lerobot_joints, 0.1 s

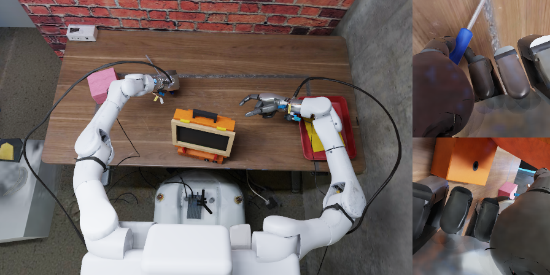R joints -32 -62 -25 -89 36 -13 53, 509 -188 220, -39 89 -25, -75 -15 65, 82, tips -31 -110 250, -30 -207 251, -3 -137 150, 18 -140 143, 34 -152 127. L joints -5 31 66 -51 88 -38 19, 702 157 39, 36 27 -89, 59 -81 0, 14, tips -42 154 234, -42 176 235, -19 146 142, 0 150 132, 19 159 122. Camera 29 -29 1306, 32 0 -95, 3 -100 1
{"right_j1.pos": -32.1, "right_j2.pos": -62.5, "right_j3.pos": -25.5, "right_j4.pos": -88.6, "right_j5.pos": 35.5, "right_j6.pos": -12.5, "right_j7.pos": 52.6, "right_grip.pos": 87, "right_thumb_x.pos": -31.4, "right_thumb_y.pos": -110.4, "right_thumb_z.pos": 250.1, "right_index_x.pos": -30.1, "right_index_y.pos": -207.4, "right_index_z.pos": 250.9, "right_middle_x.pos": -3.4, "right_middle_y.pos": -137.1, "right_middle_z.pos": 150.0, "right_ring_x.pos": 18.2, "right_ring_y.pos": -140.1, "right_ring_z.pos": 142.8, "right_little_x.pos": 34.1, "right_little_y.pos": -151.8, "right_little_z.pos": 126.8, "left_j1.pos": -5.1, "left_j2.pos": 30.8, "left_j3.pos": 65.9, "left_j4.pos": -51.1, "left_j5.pos": 88.2, "left_j6.pos": -38.0, "left_j7.pos": 18.9, "left_grip.pos": 15, "left_thumb_x.pos": -41.9, "left_thumb_y.pos": 154.1, "left_thumb_z.pos": 234.3, "left_index_x.pos": -42.0, "left_index_y.pos": 176.2, "left_index_z.pos": 234.6, "left_middle_x.pos": -19.0, "left_middle_y.pos": 145.6, "left_middle_z.pos": 141.8, "left_ring_x.pos": -0.2, "left_ring_y.pos": 150.5, "left_ring_z.pos": 131.6, "left_little_x.pos": 19.0, "left_little_y.pos": 158.8, "left_little_z.pos": 122.1}

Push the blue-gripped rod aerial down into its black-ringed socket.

{"right_j1.pos": -32.0, "right_j2.pos": -62.5, "right_j3.pos": -25.2, "right_j4.pos": -88.5, "right_j5.pos": 35.8, "right_j6.pos": -12.8, "right_j7.pos": 52.3, "right_grip.pos": 90, "right_thumb_x.pos": -31.2, "right_thumb_y.pos": -110.8, "right_thumb_z.pos": 250.1, "right_index_x.pos": -29.8, "right_index_y.pos": -206.9, "right_index_z.pos": 251.0, "right_middle_x.pos": -3.4, "right_middle_y.pos": -137.1, "right_middle_z.pos": 149.9, "right_ring_x.pos": 18.2, "right_ring_y.pos": -140.1, "right_ring_z.pos": 142.8, "right_little_x.pos": 34.1, "right_little_y.pos": -151.8, "right_little_z.pos": 126.8, "left_j1.pos": -5.3, "left_j2.pos": 31.7, "left_j3.pos": 65.2, "left_j4.pos": -52.7, "left_j5.pos": 87.4, "left_j6.pos": -38.9, "left_j7.pos": 17.7, "left_grip.pos": 0, "left_thumb_x.pos": -41.9, "left_thumb_y.pos": 154.1, "left_thumb_z.pos": 234.3, "left_index_x.pos": -42.0, "left_index_y.pos": 176.2, "left_index_z.pos": 234.6, "left_middle_x.pos": -19.0, "left_middle_y.pos": 145.6, "left_middle_z.pos": 141.8, "left_ring_x.pos": -0.2, "left_ring_y.pos": 150.5, "left_ring_z.pos": 131.6, "left_little_x.pos": 19.0, "left_little_y.pos": 158.8, "left_little_z.pos": 122.1}
